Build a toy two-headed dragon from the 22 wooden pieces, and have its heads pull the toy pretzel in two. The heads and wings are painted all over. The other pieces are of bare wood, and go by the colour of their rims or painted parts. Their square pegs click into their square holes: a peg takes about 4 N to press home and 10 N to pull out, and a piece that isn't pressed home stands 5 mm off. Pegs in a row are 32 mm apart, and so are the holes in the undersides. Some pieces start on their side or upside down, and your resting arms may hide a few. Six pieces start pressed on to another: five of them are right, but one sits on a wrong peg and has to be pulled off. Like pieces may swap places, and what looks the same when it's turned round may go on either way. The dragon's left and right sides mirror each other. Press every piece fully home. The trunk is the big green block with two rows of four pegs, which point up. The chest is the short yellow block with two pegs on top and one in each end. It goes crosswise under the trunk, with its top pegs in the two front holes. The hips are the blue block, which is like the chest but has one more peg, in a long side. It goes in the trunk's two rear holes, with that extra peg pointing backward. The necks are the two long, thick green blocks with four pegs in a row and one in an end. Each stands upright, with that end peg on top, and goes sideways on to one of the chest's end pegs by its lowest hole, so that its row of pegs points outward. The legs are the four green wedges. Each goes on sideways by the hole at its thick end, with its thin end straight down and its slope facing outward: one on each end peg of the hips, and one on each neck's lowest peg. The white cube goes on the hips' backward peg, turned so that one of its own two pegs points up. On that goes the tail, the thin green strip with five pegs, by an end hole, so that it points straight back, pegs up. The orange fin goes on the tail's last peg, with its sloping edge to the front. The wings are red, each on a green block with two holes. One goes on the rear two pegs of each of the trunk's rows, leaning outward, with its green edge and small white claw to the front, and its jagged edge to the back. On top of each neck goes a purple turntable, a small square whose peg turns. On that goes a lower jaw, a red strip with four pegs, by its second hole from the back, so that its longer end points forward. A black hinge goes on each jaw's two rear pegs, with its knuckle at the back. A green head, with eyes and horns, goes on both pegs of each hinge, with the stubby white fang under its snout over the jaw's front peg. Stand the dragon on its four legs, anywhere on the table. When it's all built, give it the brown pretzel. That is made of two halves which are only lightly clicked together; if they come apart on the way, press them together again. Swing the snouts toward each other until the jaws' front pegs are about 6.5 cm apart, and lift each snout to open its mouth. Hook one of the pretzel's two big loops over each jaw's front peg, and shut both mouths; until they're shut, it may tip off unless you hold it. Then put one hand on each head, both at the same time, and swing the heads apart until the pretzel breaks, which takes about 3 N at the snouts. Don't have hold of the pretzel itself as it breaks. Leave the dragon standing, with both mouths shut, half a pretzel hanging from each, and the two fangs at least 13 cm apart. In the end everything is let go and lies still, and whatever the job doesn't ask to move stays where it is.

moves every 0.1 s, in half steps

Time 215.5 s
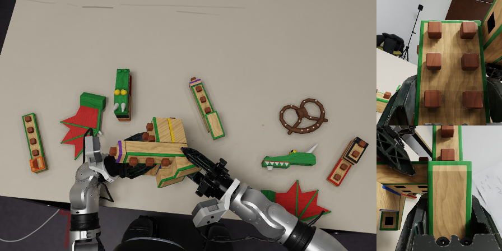C572 R495679292421496561534415539032e567676237 L484690298588464530518466408064e444709240

R513516523495510494490 L510482479507512491490
R514516521495510494490 L508482479507512491490
R516518520495510494490 L510482479507514491490
R516518520495510494490 L512482479507514493490
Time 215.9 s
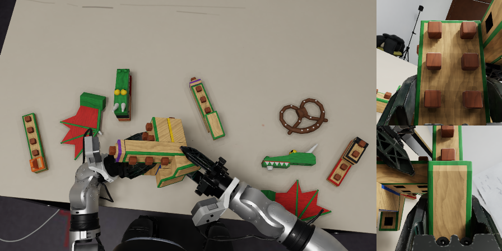C572 R495679293421496561534415539032e567677238 L484690298588464531518466408064e444709240

R516518518495510494490 L512482479507514493490
R514514515497510494490 L508486483505512493490
R511512511498508496490 L507490487506508495490
R509508507498506496490 L505494491504506498490
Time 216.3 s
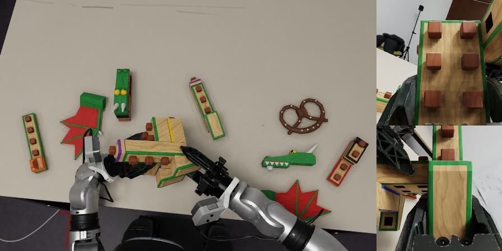C572 R495679293421497561534415539032e567677238 L484690298588464531518466408064e444709240

R505506506500502498490 L504496496502502498490
R504504502 L502500500500500500490
R504504502500502498490 L502500500
R504504504 L504500500
R504504504 L504500498
R504504504 L504500498
R504504504 L504500498
R504504504 L504500500
R504504504 L504500498
R504504504 L504500500
R502502504
R502502504
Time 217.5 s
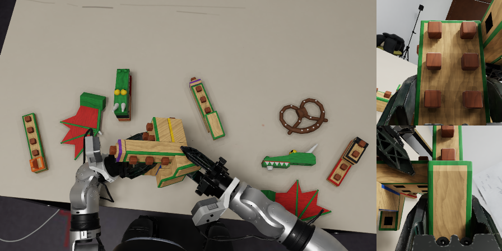C572 R495680293421497561534415539032e567676238 L484690299588464531518465408064e445709240

hold
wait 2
R502502502500500500515
R500500500500500500515
R500500500500500500513
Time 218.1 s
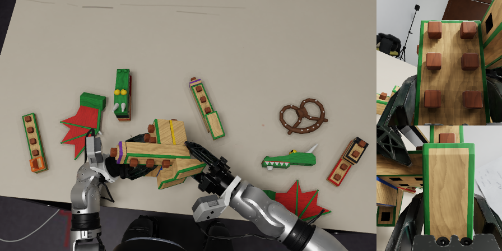C572 R497681295423499564534414539044e567676238 L485690298589463528516466407064e445709240

R491494489500494502500 L497502506
R493494491500494502500 L496502504
R493496493
R498498496
